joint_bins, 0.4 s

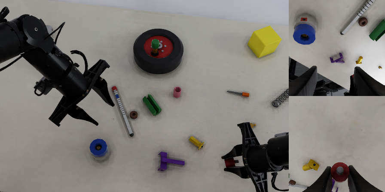R joints -10 99 -35 46 43 19, 231 -237 42, 9 49 -87, -92 -30 -26, 21. L joints -16 102 -69 -37 64 -58, 276 76 147, -15 -51 -84, 86 -48 14, 48. Camera 10 -61 722, 48 7 -87, 14 -99 0

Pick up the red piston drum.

117 159 142 165 141 125 0 128 128 128 128 128 128 123
